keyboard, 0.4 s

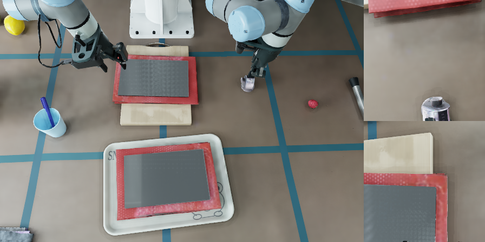R -190 714 516, 27 96 0, -96 27 0, 65. L 269 706 499, -5 100 -1, 13 1 99, 1. Camera 799, 4 91 41, 100 -5 0

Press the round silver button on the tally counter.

R> x1 L> d6 r1 w1 q3 l1 x1
